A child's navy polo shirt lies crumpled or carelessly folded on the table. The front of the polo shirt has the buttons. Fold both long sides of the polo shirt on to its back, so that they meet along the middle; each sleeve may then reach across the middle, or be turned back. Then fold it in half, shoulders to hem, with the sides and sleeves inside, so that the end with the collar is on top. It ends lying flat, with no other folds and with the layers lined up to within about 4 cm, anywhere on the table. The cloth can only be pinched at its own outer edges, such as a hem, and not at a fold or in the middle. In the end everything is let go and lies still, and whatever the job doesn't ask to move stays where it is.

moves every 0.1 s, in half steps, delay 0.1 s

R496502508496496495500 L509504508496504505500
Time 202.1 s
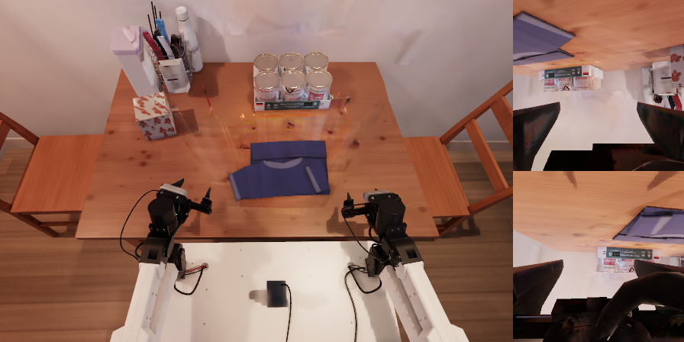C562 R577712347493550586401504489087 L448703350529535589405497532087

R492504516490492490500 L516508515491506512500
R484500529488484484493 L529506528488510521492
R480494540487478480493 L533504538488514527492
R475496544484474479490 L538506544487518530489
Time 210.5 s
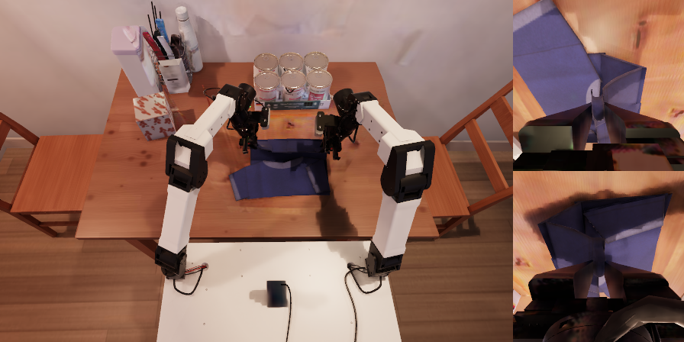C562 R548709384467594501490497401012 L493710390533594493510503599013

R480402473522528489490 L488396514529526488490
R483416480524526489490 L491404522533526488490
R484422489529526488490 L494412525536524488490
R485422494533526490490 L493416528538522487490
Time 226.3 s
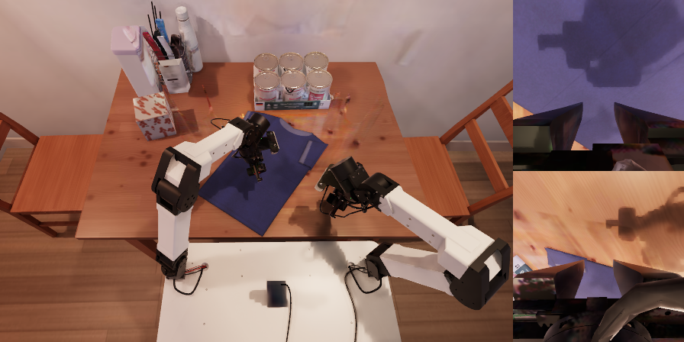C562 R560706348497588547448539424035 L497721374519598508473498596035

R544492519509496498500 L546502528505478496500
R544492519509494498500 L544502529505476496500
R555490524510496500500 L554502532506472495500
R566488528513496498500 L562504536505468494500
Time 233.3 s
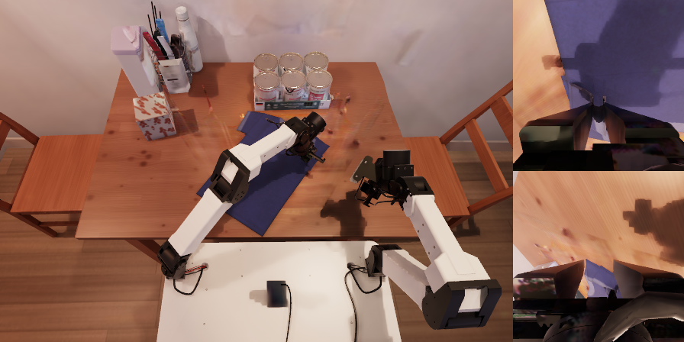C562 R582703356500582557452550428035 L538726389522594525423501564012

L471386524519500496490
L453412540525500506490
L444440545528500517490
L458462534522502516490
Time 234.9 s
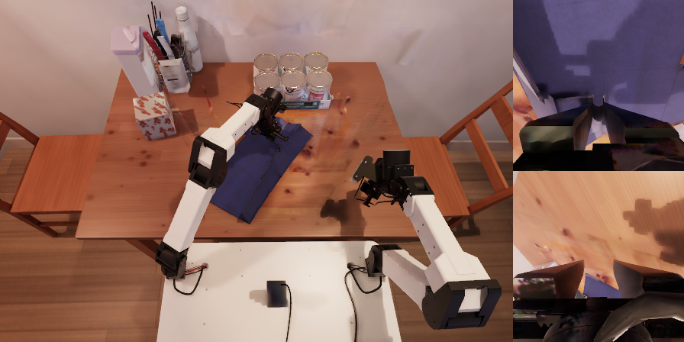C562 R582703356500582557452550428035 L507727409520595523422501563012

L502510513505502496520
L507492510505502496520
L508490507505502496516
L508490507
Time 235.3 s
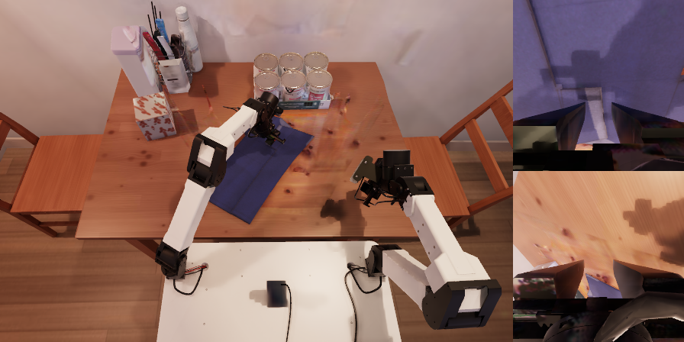C562 R582703356500582557452550428035 L506731411520595523422501563031

L508492507
L506492505
L504492505
L516480491501502502505
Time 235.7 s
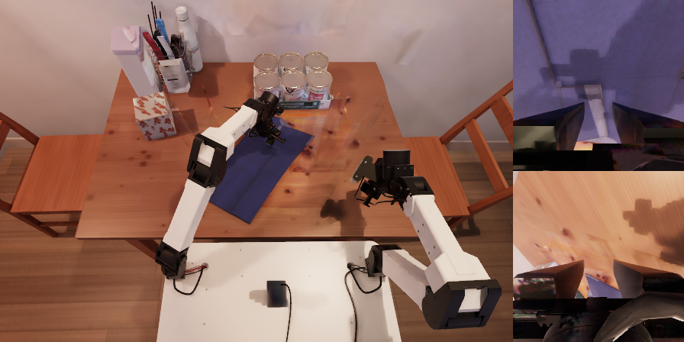C562 R582703356500582557452550428035 L506731411521595524422501563031

L529468478498502504505
L534438472501500502500
L525422474503498500500
L479450486501494502500
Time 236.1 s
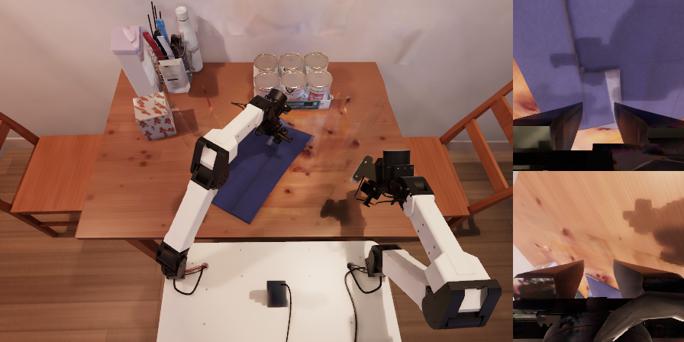C562 R582703356500582557452550428035 L512723407522595524424501565035

L437482500501492502500
L428510507500492503500
L431512512503494500500
L433508508503496498500
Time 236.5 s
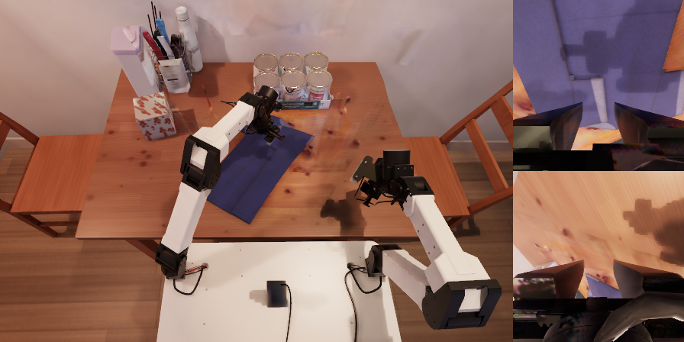C562 R582703356500582557452550428035 L501721407519595525421500561035

L430508507503496498500
L424510509502494499500
L426510508
L436508505502496499500
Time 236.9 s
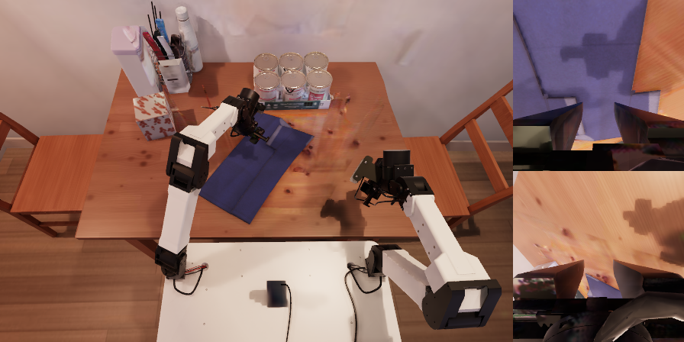C562 R582703356500582557452550428035 L487723407519595526419500559035

L449514506
L461518504
L470518503500498497500
L482508503
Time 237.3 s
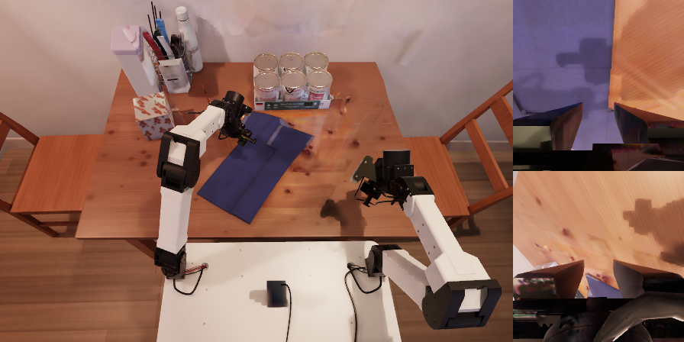C562 R582703356500582557452550428035 L479727407519595526418500557035

L494510505502500499505
L500514503502500499505
L498518501
L498518501
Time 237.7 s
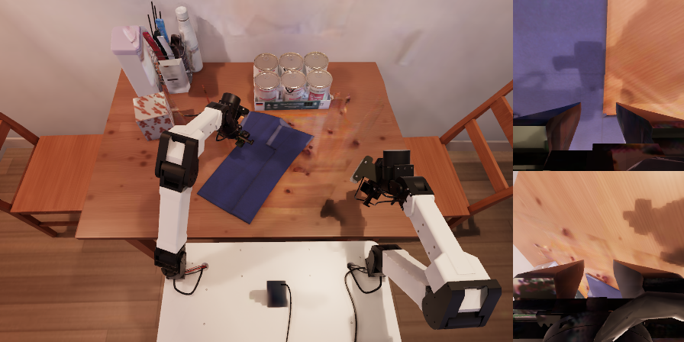C562 R582703356500582557452550428035 L477729408519594527418501557039

L500518500
L500520500
L500520500
L500514500
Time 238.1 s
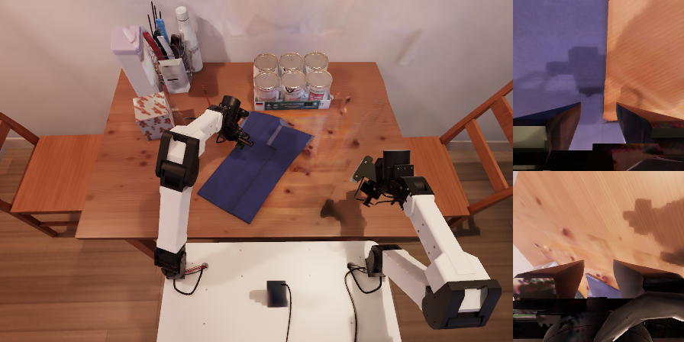C562 R582703356500582557452550428035 L477732408519594527418501557039

L500508500
hold
hold
hold
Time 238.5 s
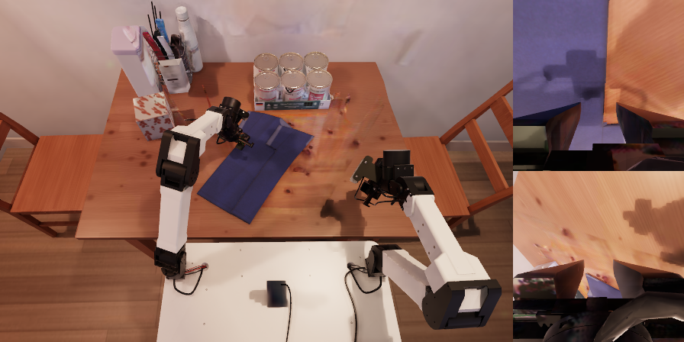C562 R582703356500582557452550428035 L477733408519594527418501557039

hold
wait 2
L498506501
L498510501
L498514501
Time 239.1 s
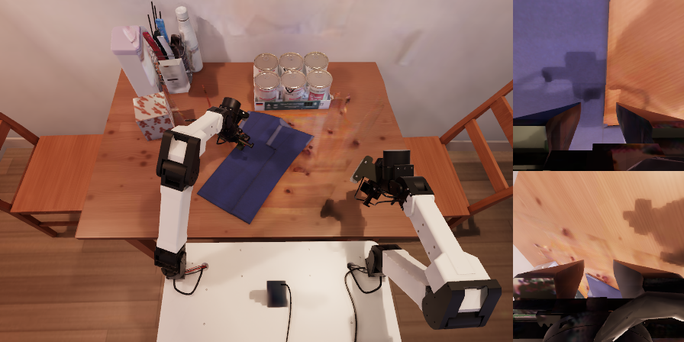C562 R582703356500582557452550428035 L477734408519594526418501557039

L498514501
L500514503
L500516503
L500520500
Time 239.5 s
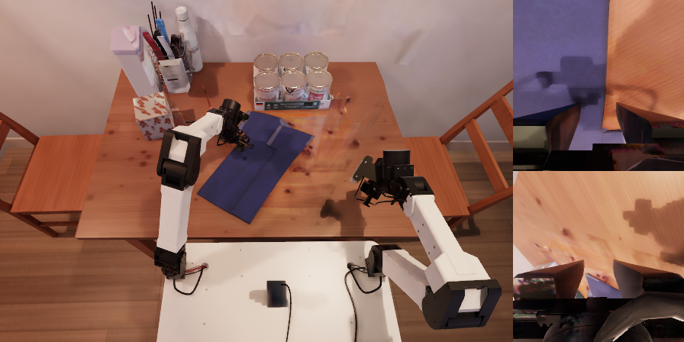C562 R582703356500582557452550428035 L477735408520594527418501557039

L500500500
L500500500500500500500
hold
hold
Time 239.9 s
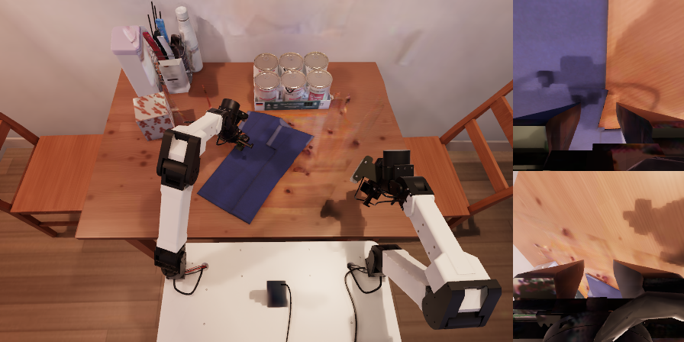C562 R582703356500582557452550428035 L477735409521594527417502556039

hold
L499500498
L499500498500500500460
L500500500500500500460
L496502501500500503474
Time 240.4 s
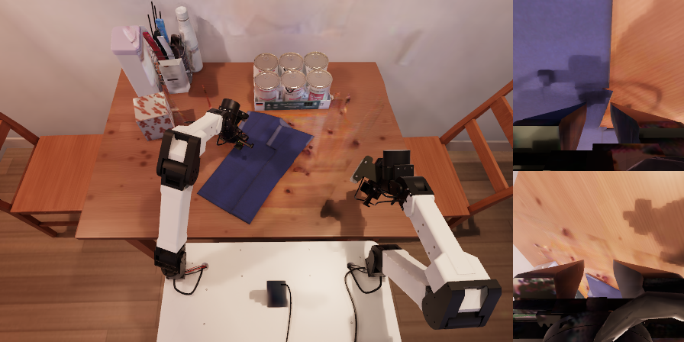C562 R582703356500582557452550428035 L477735409521594528418502557020

L499502498498500501486
L499502498498500501486
L499502498500500500486
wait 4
L503484498503500508490
L506468495508500514490
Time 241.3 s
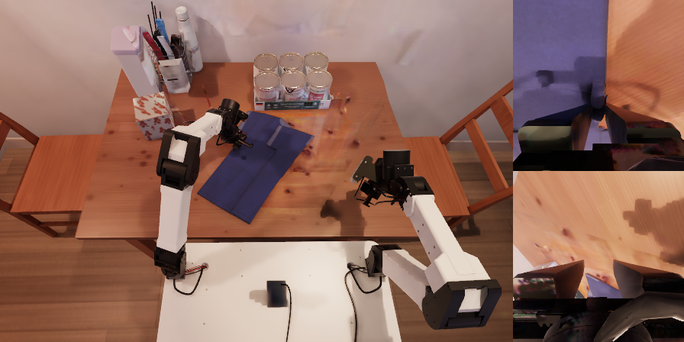C562 R582703356500582557452550428035 L477735409520594528418501557014

L513444490515500524490
L518422491522498529490
L523414490526498531490
L523414488526498531490
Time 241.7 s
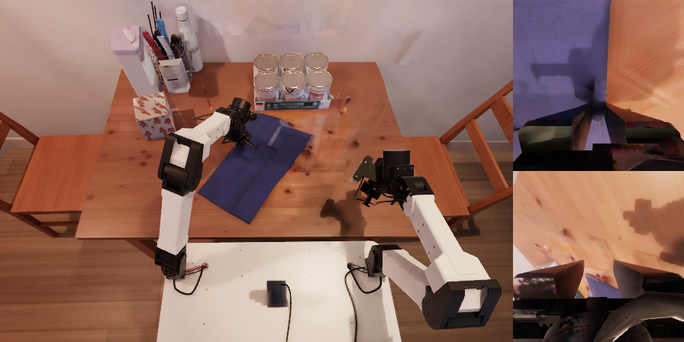C562 R582703356500582557452550428036 L480727406505593535420482557013

L528418484526496531490
L531420482527496532490
L536434478528496531490
L536444475528496531490
